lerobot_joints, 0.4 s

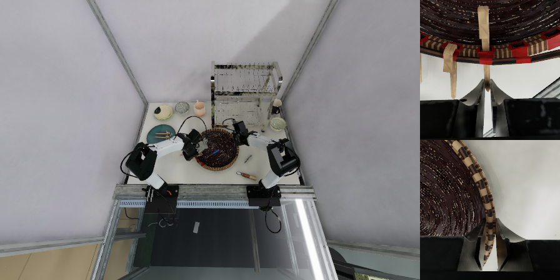R joints 25 94 51 -16 8 11, 327 -171 46, 52 10 -85, 21 -98 2, 14. L joints -38 91 53 -45 4 24, 203 152 49, 6 -15 -99, -89 -46 2, 7. Camera -190 -4 979, 50 2 -87, 1 -100 -2
{"right_j1.pos": 25.0, "right_j2.pos": 94.1, "right_j3.pos": 50.8, "right_j4.pos": -15.6, "right_j5.pos": 7.8, "right_j6.pos": 10.5, "right_grip.pos": 16, "left_j1.pos": -38.0, "left_j2.pos": 90.9, "left_j3.pos": 53.3, "left_j4.pos": -44.9, "left_j5.pos": 4.5, "left_j6.pos": 24.3, "left_grip.pos": 8}

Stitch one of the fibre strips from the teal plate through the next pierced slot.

{"right_j1.pos": 25.0, "right_j2.pos": 94.6, "right_j3.pos": 51.4, "right_j4.pos": -17.1, "right_j5.pos": 8.4, "right_j6.pos": 10.3, "right_grip.pos": 0, "left_j1.pos": -33.8, "left_j2.pos": 82.7, "left_j3.pos": 45.5, "left_j4.pos": -43.4, "left_j5.pos": 6.4, "left_j6.pos": 28.6, "left_grip.pos": 0}
